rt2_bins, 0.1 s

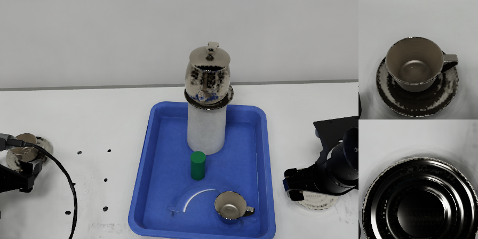R 389 -248 24, 35 5 -94, 14 -99 0, 96. L 446 334 49, 81 -16 -57, -20 -98 0, 99. Camera 13 -1 620, 68 1 -73, -1 -100 -3

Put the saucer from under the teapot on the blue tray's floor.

0 129 128 126 128 128 128 7 128 128 128 128 128 128 0
